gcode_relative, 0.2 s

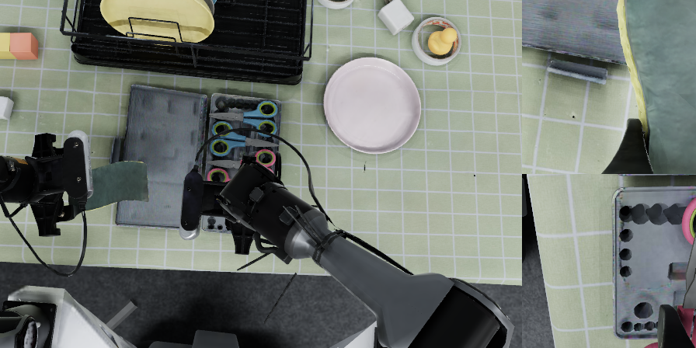R 213 -18 86, -1 -1 -100, 100 0 -1, 26. L 217 237 97, 5 -34 -94, -98 -19 1, 53. Camera 144 17 864, 16 -7 -98, 8 -99 9

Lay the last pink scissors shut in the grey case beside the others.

T1 G91 G1 X0.2 Y-0.5 Z-8.4 A0.0 B0.0 C0.0 S0.0
T2 G91 G1 X0.0 Y0.0 Z0.0 A0.0 B0.0 C0.0 S12.8
